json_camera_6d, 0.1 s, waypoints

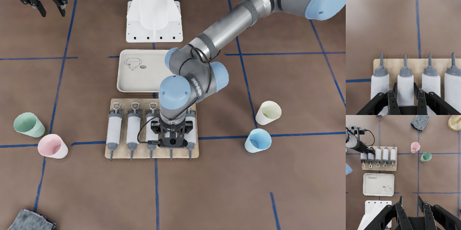R -334 -288 620, -4 41 91, -100 4 -6, 50. L -6 70 815, -3 41 91, -100 -1 -3, 52. Camera 809, 4 -41 -91
{"right": {"position": [-0.334, -0.288, 0.620], "rotation": [0.056, 0.911, -0.410, -0.998, 0.035, -0.058], "gripper": 0.050}, "left": {"position": [-0.006, 0.070, 0.815], "rotation": [0.007, 0.911, -0.413, -0.999, -0.007, -0.033], "gripper": 0.052}}

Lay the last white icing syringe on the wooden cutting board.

{"right": {"position": [-0.335, -0.287, 0.619], "rotation": [0.054, 0.911, -0.409, -0.998, 0.033, -0.058], "gripper": 0.050}, "left": {"position": [-0.006, 0.061, 0.796], "rotation": [0.008, 0.911, -0.413, -0.999, -0.006, -0.032], "gripper": 0.051}}
